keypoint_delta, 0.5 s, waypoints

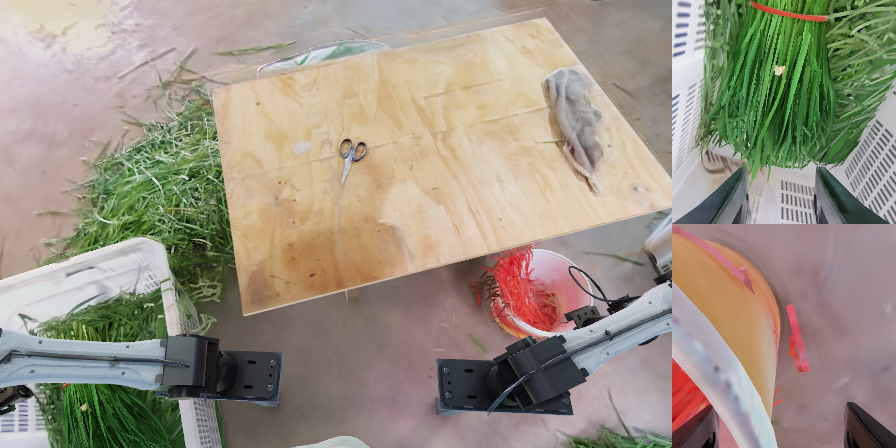R 570 1076 240, -4 99 16, 31 17 -94, 62. L -663 832 66, 1 100 0, 78 -1 63, 33. Camera 1220, -4 88 47, 100 4 0

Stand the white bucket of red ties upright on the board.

R488515499515510440477489556 L500500500503500503496500497
